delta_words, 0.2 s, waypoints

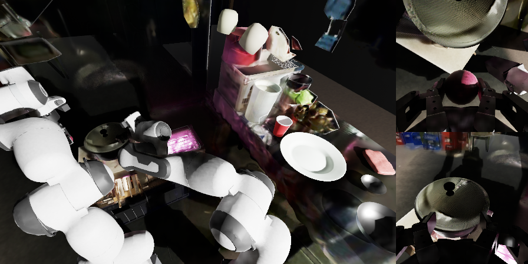R -343 638 622, -70 52 49, 57 0 82, 66. L -589 624 555, 15 99 -8, 84 -17 -51, 46. Camera 1114, 2 71 71, 100 -3 0

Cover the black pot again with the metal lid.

R left 38 down 3 away 14 tipnear 1 cw 3 tipright 1 close 1 L left 35 down 4 near 11 tipaway 4 cw 2 tipleft 7 close 40
